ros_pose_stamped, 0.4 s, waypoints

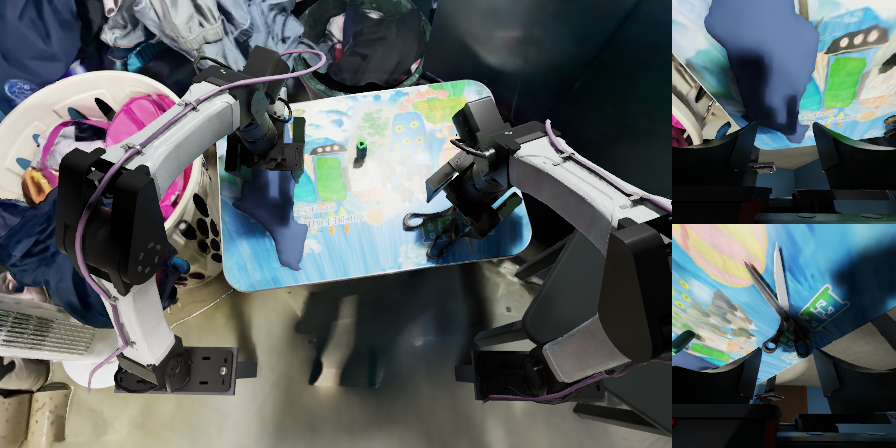R 279 -176 596, 10 4 -99, -75 -66 -10, 82. L 351 152 610, 11 -5 -99, -4 -100 5, 87. Camera 4 -8 1355, 32 5 -95, 2 -100 -5
right_pose: {position: {x: 0.2790, y: -0.1756, z: 0.5963}, orientation: {x: -0.910, y: 0.412, z: -0.039, w: 0.039}}
right_gripper: {position: 0.0820}
left_pose: {position: {x: 0.3511, y: 0.1523, z: 0.6102}, orientation: {x: 0.998, y: -0.017, z: 0.055, w: 0.025}}
left_gripper: {position: 0.0870}

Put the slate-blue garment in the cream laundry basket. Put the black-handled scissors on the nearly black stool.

right_pose: {position: {x: 0.2778, y: -0.1762, z: 0.5789}, orientation: {x: -0.911, y: 0.412, z: -0.016, w: 0.019}}
right_gripper: {position: 0.0810}
left_pose: {position: {x: 0.3509, y: 0.1525, z: 0.5856}, orientation: {x: 0.999, y: -0.017, z: 0.028, w: 0.015}}
